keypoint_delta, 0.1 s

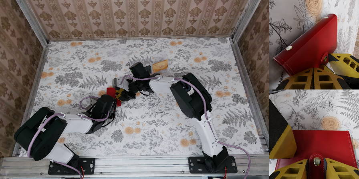R -113 916 505, -81 58 -5, -6 0 100, 21. L -136 914 462, 21 63 75, 16 -78 60, 0. Camera 947, -3 86 50, 100 3 0

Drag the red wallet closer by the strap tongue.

R508504503483472503484472490 L497505499499501499497507493
